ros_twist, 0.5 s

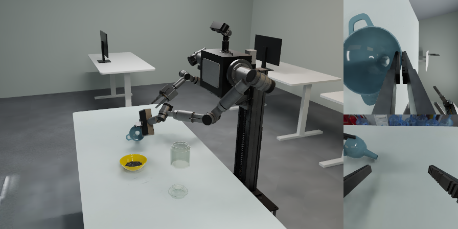R 316 -398 187, 80 1 -60, 0 -100 -1, 92. L 502 -207 123, 28 -85 -44, -2 -47 88, 3. Camera 953 1673 902, -33 -88 -34, -94 35 0

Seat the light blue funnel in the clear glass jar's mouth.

right_twist: {linear: {x: 0.000, y: 0.000, z: 0.000}, angular: {x: 0.00, y: 0.00, z: 0.00}}
right_gripper: {position: 0.092}
left_twist: {linear: {x: 0.003, y: 0.053, z: 0.024}, angular: {x: 0.06, y: -0.19, z: -0.19}}
left_gripper: {position: 0.000}
